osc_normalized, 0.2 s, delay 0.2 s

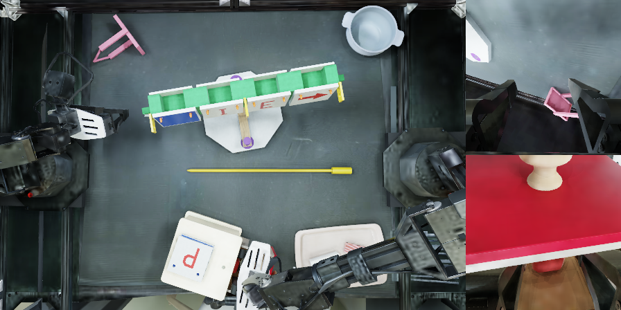R -238 -10 47, -9 26 -96, -96 25 16, 41. L 135 280 103, 46 -41 -78, 16 91 -38, 62. Camera 4 -9 862, 4 1 -100, 0 -100 -1

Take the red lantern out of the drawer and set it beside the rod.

[0.003, -0.001, -0.004, -0.004, 0.006, 0.002, 1.00, 0.000, 0.000, 0.000, 0.000, 0.000, 0.000, -1.00]
